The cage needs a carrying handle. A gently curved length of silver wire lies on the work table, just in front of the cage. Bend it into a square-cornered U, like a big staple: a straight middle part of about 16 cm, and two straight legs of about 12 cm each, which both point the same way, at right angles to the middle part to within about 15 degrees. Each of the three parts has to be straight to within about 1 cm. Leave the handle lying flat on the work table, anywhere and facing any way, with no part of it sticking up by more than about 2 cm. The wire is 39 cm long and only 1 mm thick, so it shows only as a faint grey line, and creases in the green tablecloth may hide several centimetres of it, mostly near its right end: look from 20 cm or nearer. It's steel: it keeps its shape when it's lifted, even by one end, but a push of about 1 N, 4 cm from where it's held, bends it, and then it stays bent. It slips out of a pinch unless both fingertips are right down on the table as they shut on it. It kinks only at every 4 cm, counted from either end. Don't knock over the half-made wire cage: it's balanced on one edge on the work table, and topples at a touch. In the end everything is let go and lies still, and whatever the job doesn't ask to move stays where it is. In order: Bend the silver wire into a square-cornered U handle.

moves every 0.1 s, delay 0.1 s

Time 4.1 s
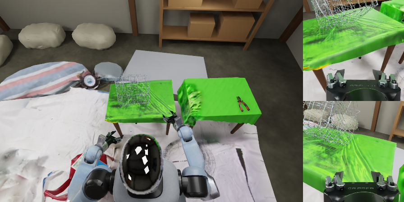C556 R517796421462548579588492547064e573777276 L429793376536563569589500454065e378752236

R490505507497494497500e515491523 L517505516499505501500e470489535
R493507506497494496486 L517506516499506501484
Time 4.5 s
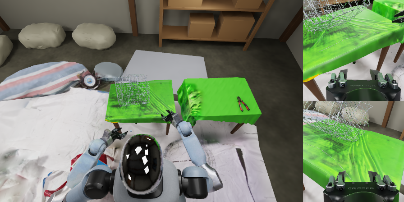C556 R511798423456554572582491557051e579774287 L438796383541564565585501447051e367750253

R494506506497494496500 L515504519499506501500e483491539
R496507507497495496487 L513505519499506501482
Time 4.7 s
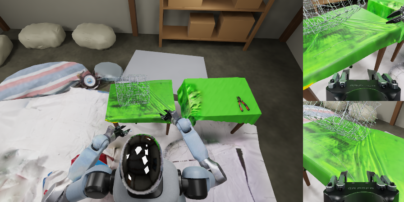C556 R508799425453557567578491562046e584769293 L443797388544565562582501442044e364749263

R490509505495493496487 L518507524499507501482
R492507508496491495491 L522507529499508501488e495498551
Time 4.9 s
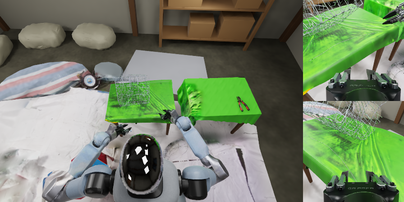C556 R506800425451560563574492566039e587766298 L446798391546566560579501438034e363749270

R497506507497494496500 L514505521499506501500e493491538
R497507506497495496486 L511506522499507502495
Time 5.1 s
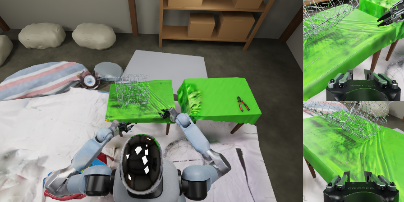C556 R504801426449563558570491571034e590761305 L451799396549566557575500434027e363749279

R494508505496493495487e505479528 L516508526498510502495
R494507506495492495491e503478531 L517508531498510502500e506497547
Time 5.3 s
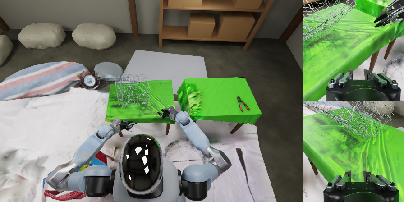C556 R502802427447566554566491575026e591758309 L454801400552568552571501429024e363748286

R498505506497495497500 L510505523499506501500e500491535
R499506506497495497500 L507505519499506501500
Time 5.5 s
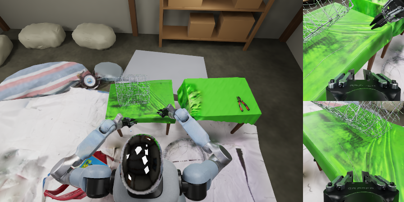C556 R500803428446568549562492578021e592754315 L457802406554569548566500425022e364748295

R496507504496493496500 L507507518499508501500
R496504506497494496500e499479525 L505505520499506501500
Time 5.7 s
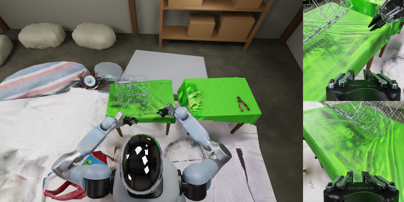C556 R499804428446571545558493581021e591752318 L459803409557569545562500421022e365747300

R497504505497495497500e501480521 L504505516499505501500e502489525
R502505505498496497500 L503504512500504501500e499487520
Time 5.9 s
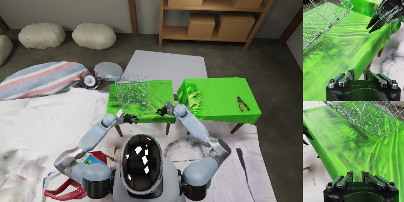C556 R497805428445573540553494584021e591748323 L461804412558570542558500419022e367746305

R500505505497495497500 L498503506
R496506503496493496500 L498502501
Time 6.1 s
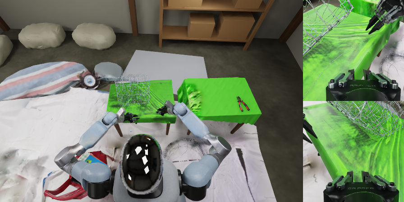C556 R497806429445575537550494586021e591746326 L462804414559570540556500417022e367744309

R497504505497493497500e493481522
R499504506497495497500e495481520 Le495490505
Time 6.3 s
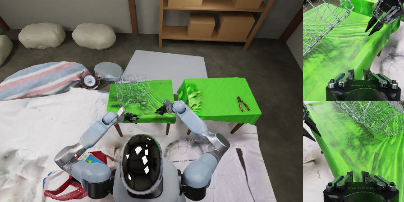C556 R495807429444577531545496589021e589743330 L462805414559570540556500417022e366743309

R501506505496494496500 Le494487506
R498505503496493496500 L498500501
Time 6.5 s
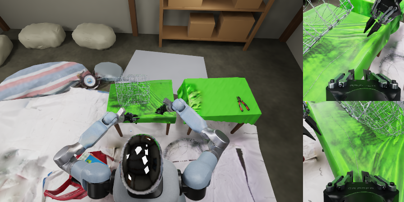C556 R495808429445579527541498591021e588739334 L462805414559570540556500417022e366742310

R500505505497494496500
R501503504498496498500
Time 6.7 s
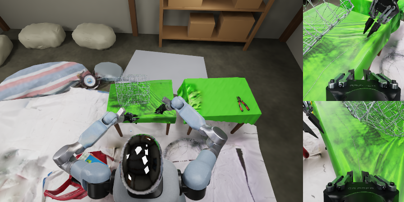C556 R494808429445581521536499593021e586737337 L461805414558570540556501417022e365741310

R503502504e498492506 Le496490505
R503502503e501494503 Le496490504
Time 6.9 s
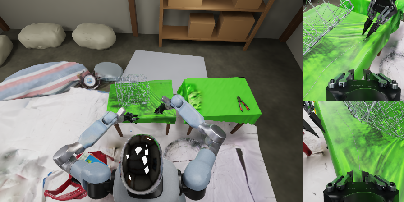C556 R494809429445582519533500594021e584735339 L462804414559570540556500417022e365741311

R504501503 L498501500
R504500503
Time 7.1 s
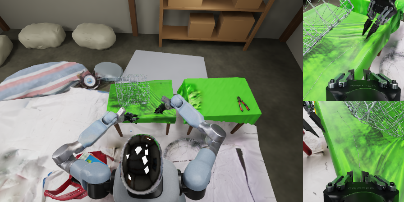C556 R494809429445582519533500594021e584734340 L462805414559570540556500417022e365739311

R504500502
R502500502
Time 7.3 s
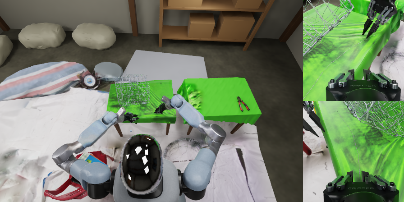C556 R494809430446582519533500594021e584734340 L461805414559570540556500417022e365739311

hold
hold
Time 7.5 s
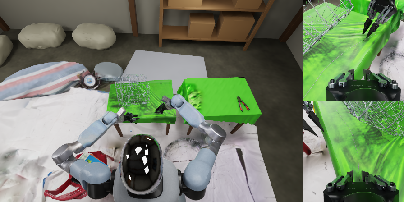C556 R495809430446582519533500594021e585734340 L461805414559570540556500417022e365739311

hold
hold
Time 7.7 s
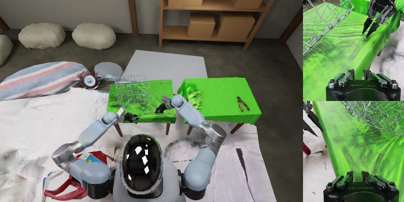C556 R495809430446582519534500594021e585734340 L461805414559570540556500417022e364739311

R498503500
R497505501
R497505501
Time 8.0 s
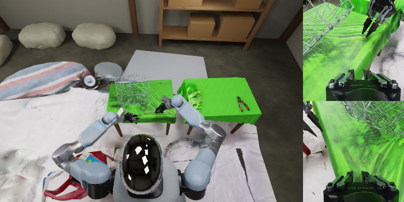C556 R494809430446582519533500594021e584734340 L461805414559570540556500417022e364739311

R498506501
R497508501
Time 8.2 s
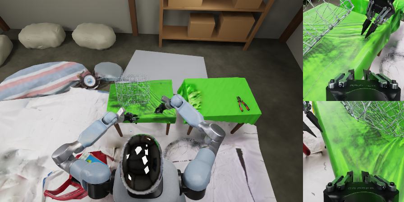C556 R494810431446582519533500594021e583734341 L461805414559570540556500417022e364739311

R498507500e499494504
R498507499e499493504
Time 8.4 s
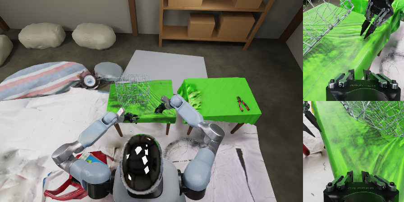C556 R493811431445581519533500594021e583734341 L461805414559570540556500417022e364739311

R501506502
R501505502
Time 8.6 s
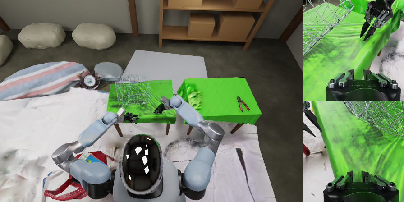C556 R492812431445582519533500594021e583733342 L461805414559570540556500417022e364739311

R498505501
R498507500
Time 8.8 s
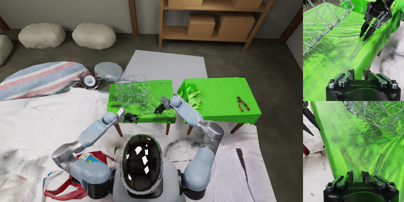C556 R493813432446582519533500594021e582733342 L461805414559570540556500417022e364739311

R499506499
R500507499e499495503
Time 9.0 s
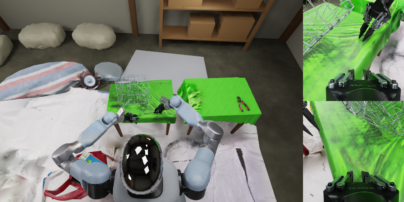C556 R492814432446582520533500594021e581733343 L461805414559570540556500417022e364739311

R499507500e498495504
R501506500
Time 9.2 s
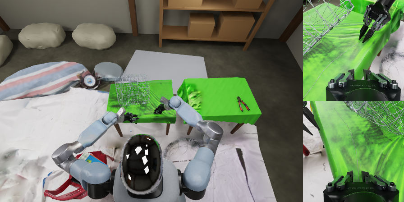C556 R492815432445582519533500594021e581733343 L461805414559570540556500417022e364739311

R499505500
R499505500
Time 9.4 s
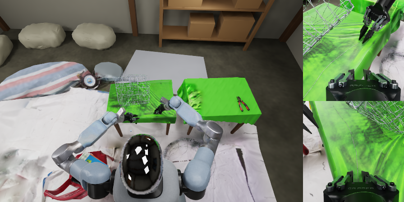C556 R492816432446582519533500594021e581732343 L461805414559570540556500417022e364739311

R499506499
R500507498
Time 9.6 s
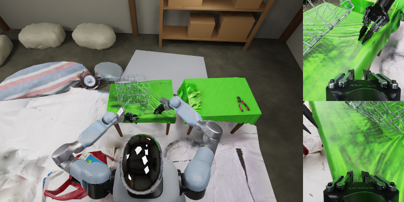C556 R492816432446582520533500594021e581733343 L461805414559570540556500417022e364739311

R499507498
R500509498e498496503
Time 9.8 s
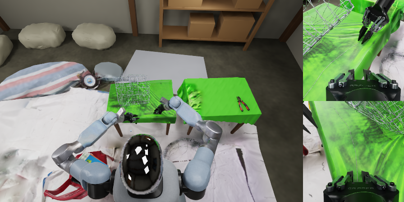C556 R492817433445581520533499594020e580733344 L461805414559570540556500417022e364739311

R500500500500500500500
R500500500500500500500
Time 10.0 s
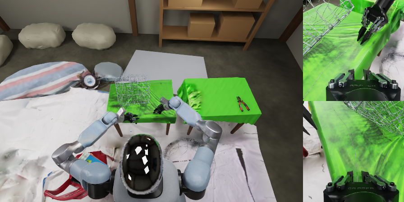C556 R491817433445581520534500594020e580732344 L461805414559570540556500417022e364739311

hold
hold
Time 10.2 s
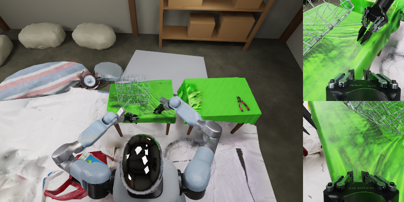C556 R491817433445581520534499594020e580731344 L461805414559570540556500417022e364739311

R500503499500500500488
R500504499500500500488
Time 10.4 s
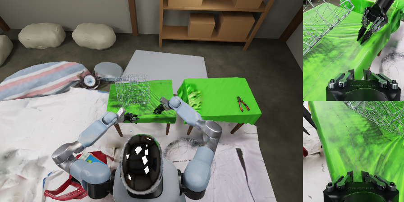C556 R491817433445581520534499594018e580731344 L461805414559570540556500417022e364739311

R500504499500500500484
R500503499499500500491
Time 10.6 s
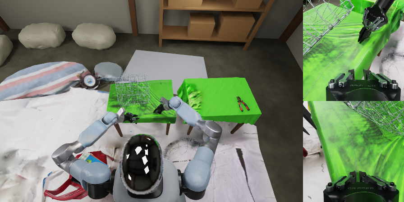C556 R491817433444581521534499594006e580732344 L461805414559570540556500417022e364739311

R500503498
R500502498
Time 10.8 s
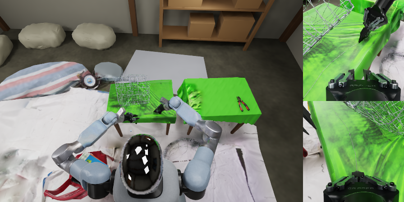C556 R491817433444581520534499594001e580732344 L461805414559570540556500417022e364739311

R500502498
R500502498
R500502498
R500502498
R500502499
R500502499
R502498498500496499500
R503493497500492499500
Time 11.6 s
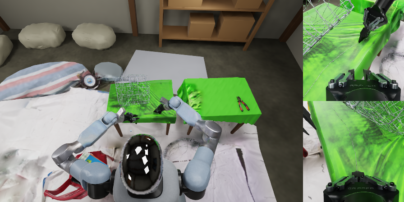C556 R491817433444581519533500595001e580731345 L461805414559570540556500417022e364739311

R514488498500487499500
R524483500500484499500
